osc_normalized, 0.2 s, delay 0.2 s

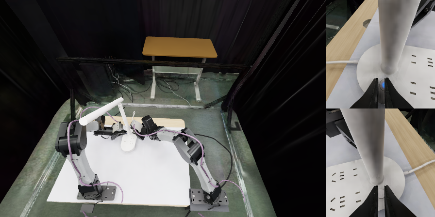R 364 160 62, 21 80 -56, 96 -26 -1, 7. L 368 230 43, 23 -82 -52, -97 -26 -2, 7. Camera -87 -34 904, 62 0 -78, 3 -100 3

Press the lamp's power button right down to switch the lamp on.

[-0.018, -0.067, 0.036, 0.000, 0.000, 0.000, 0.84, 0.006, 0.027, 0.119, -0.002, -0.004, 0.002, 0.84]
